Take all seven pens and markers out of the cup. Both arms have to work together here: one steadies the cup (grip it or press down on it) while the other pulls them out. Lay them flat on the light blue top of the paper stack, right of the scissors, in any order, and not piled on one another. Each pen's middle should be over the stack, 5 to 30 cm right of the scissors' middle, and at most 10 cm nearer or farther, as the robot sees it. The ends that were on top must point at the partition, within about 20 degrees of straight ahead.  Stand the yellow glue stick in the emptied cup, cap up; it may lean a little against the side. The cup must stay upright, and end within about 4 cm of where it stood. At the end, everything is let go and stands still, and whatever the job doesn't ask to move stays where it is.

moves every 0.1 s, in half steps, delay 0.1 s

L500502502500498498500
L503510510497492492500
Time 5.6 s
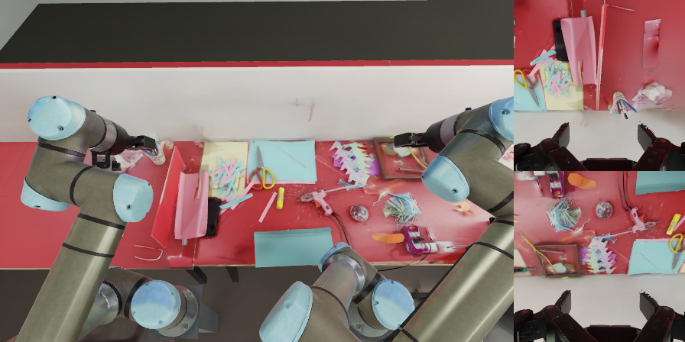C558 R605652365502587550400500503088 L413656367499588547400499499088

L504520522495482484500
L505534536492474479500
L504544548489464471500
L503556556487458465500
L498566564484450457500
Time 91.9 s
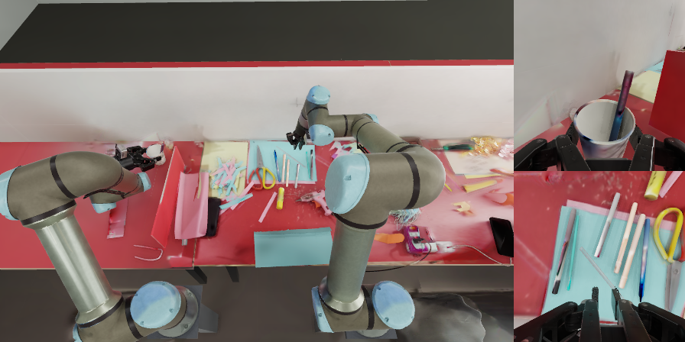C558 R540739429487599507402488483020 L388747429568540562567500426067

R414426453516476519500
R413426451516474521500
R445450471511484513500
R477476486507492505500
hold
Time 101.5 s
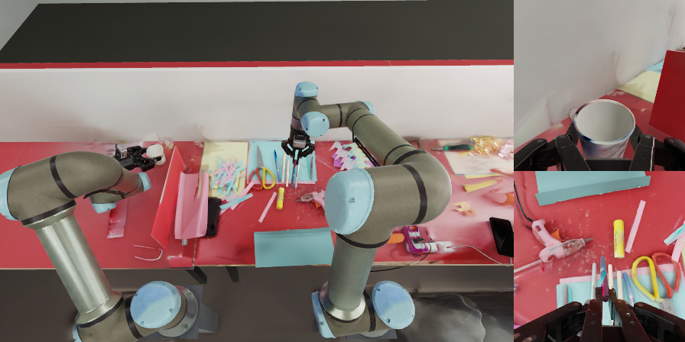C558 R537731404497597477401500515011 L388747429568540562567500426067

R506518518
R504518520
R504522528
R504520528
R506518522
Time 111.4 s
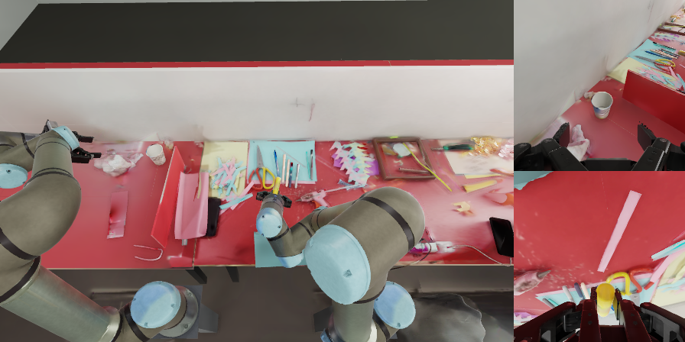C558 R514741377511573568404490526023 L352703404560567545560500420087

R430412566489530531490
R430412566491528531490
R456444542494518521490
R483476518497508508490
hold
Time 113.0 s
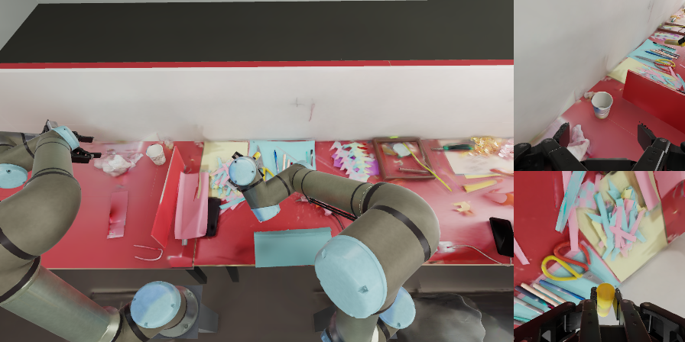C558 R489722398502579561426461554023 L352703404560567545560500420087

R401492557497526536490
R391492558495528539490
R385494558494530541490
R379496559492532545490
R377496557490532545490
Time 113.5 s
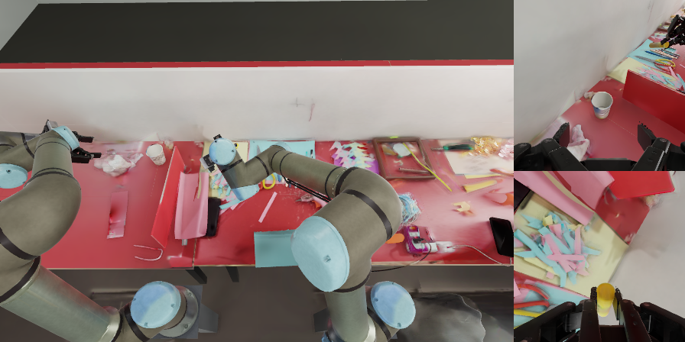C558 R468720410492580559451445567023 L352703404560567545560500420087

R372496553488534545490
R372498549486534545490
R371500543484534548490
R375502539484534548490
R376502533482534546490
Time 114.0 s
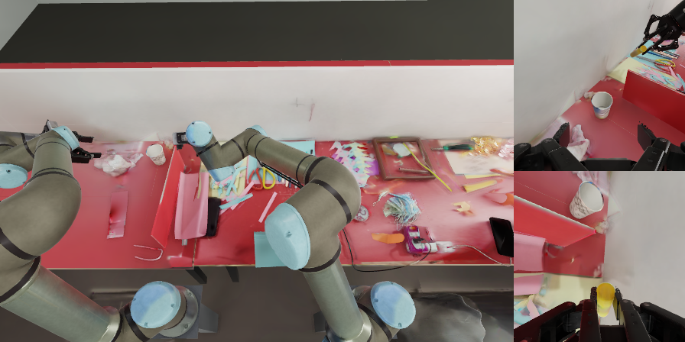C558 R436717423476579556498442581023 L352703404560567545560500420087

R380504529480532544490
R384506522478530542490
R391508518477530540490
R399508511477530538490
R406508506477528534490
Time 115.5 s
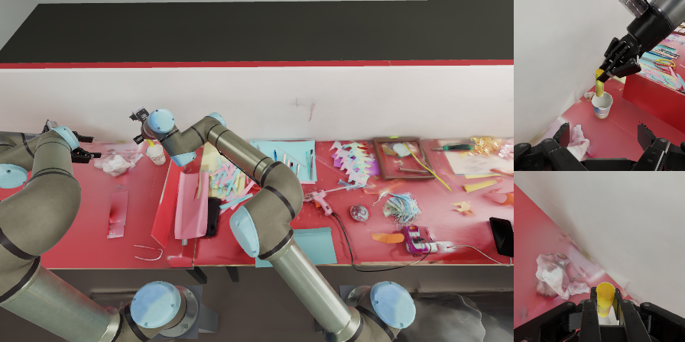C558 R384717429449574544565500576023 L352703404560567545560500420087

R500506500
R500506500
R500506500
R500506500
R500504500
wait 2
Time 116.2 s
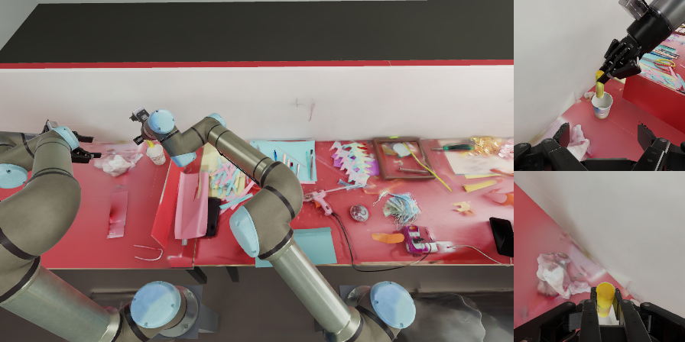C558 R384718429449574544565500576023 L352703404560567545560500420087

hold
R500512500
R500524500
R500534500
R500534498
R500534498
R502530498
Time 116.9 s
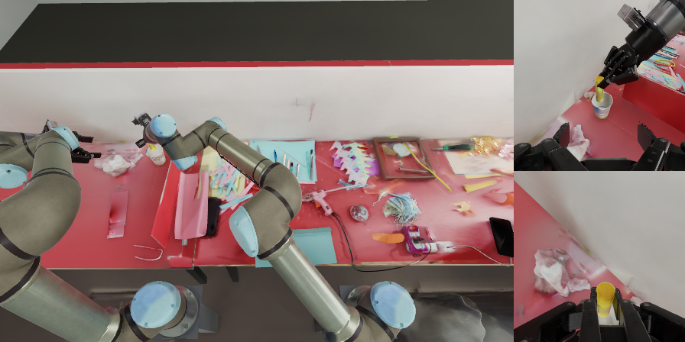C558 R384723429449574544565500576023 L352703404560567545560500420087

R500532498
R500532498
R500534500
R500534498
R500534498
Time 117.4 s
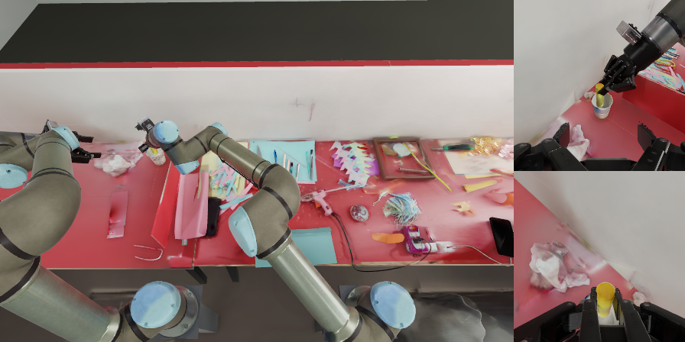C558 R384731429449574544565500576023 L352703404560567545560500420087

R500524498
R500524498
R500528498
R500528498
R500524500
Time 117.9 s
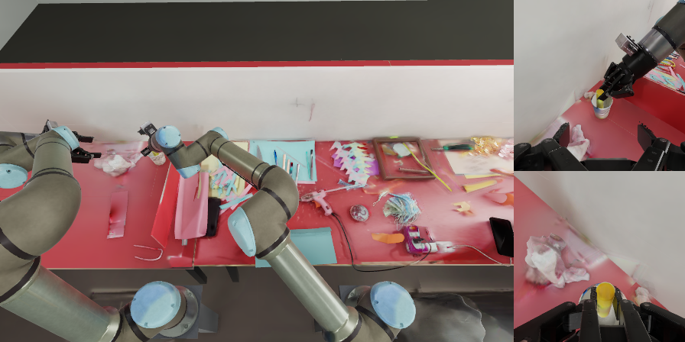C558 R384737429449574544565500576023 L352703404560567545560500420087

R500524500
R500520498500500498514
R500510498500500498508
R500502498500500500508
hold
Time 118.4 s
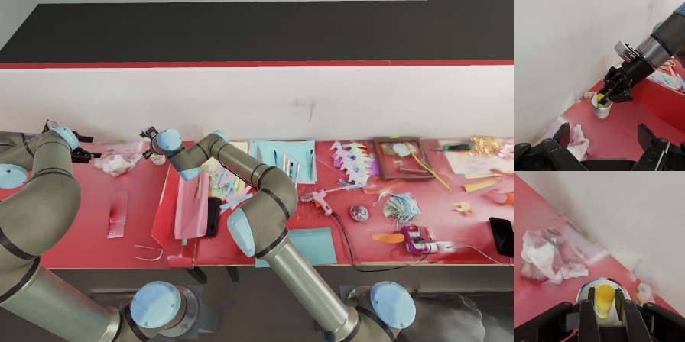C558 R384741429449574544565500576030 L352703404560567545560500420087

hold
hold
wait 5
R506468495
R511440491
R530414475500500500530
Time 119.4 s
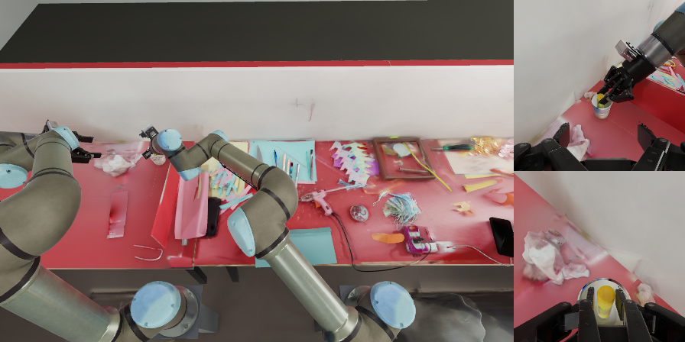C558 R385738428449574544565500576031 L352703404560567545560500420087

R545414462500500500530
R562408448500500500530
R566406446500500500517
R567406444
R567406444
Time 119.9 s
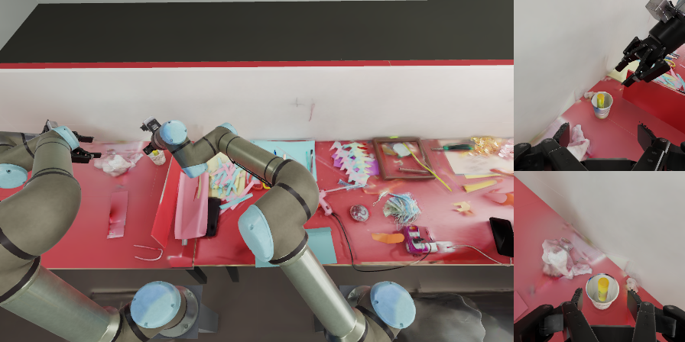C558 R396718418449574544565500576061 L352703404560567545560500420087

R543440464
R519474486
hold
R500504502
hold
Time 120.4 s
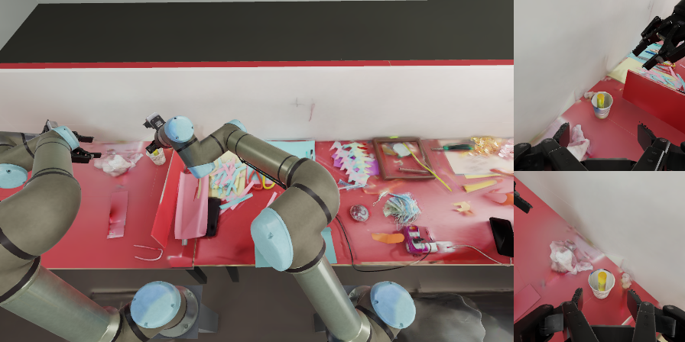C558 R403708412449574544565500576061 L352703404560567545560500420087

hold
hold
hold
hold
hold
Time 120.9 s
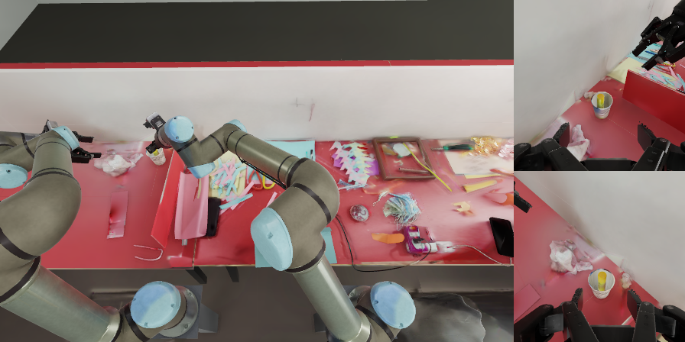C558 R403708412449574544565500576061 L352703404560567545560500420087

hold
hold
hold
hold
hold
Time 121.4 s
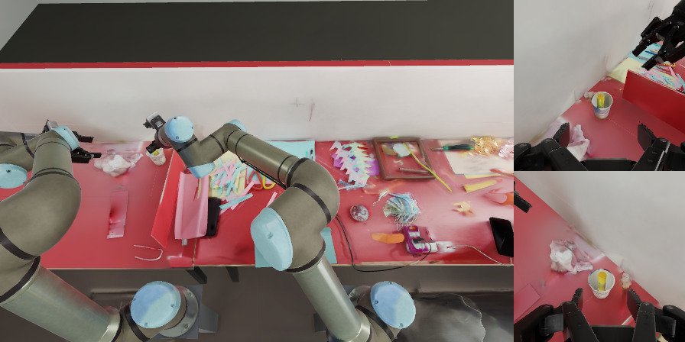C558 R403708412449574544565500576061 L352703404560567545560500420087

hold
hold
hold
hold
hold
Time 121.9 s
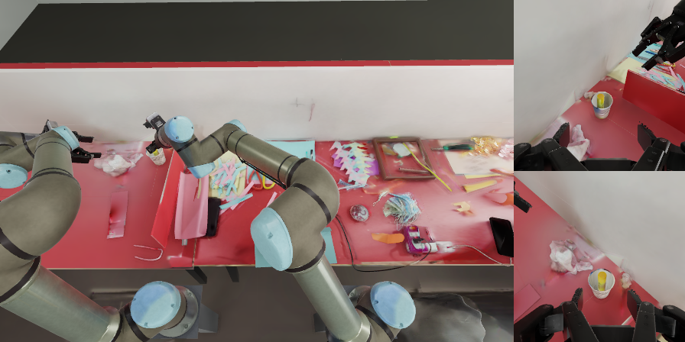C558 R403708412449574544565500576061 L352703404560567545560500420087

done
